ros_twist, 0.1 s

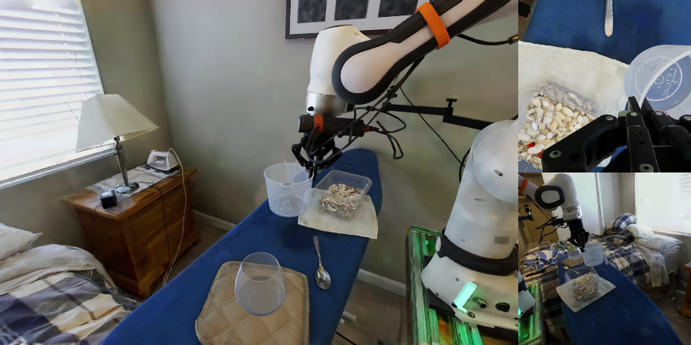R 367 -10 152, 7 -2 -100, 93 37 6, 6. Camera 212 596 438, 42 -81 -41, -89 -46 0

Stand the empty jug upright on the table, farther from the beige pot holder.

twist: {linear: {x: 0.001, y: 0.003, z: -0.005}, angular: {x: 0.00, y: 0.00, z: 0.00}}
gripper: {position: 0.000}
